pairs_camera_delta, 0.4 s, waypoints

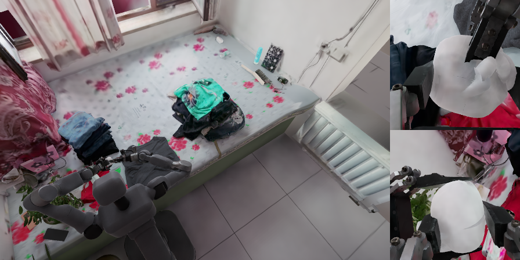R -710 257 1668, -98 15 -10, -11 -2 99, 47. L -699 254 1673, 17 -19 97, 50 86 8, 67. Camera 1701, 0 -58 -82

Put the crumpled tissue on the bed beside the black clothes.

R: rotation rx=+0.3 ry=-0.3 rz=-0.2 grip=-8 | L: position x=+0 y=-1 z=+0 rotation rx=+0.1 ry=+0.0 rz=+0.0 grip=-2
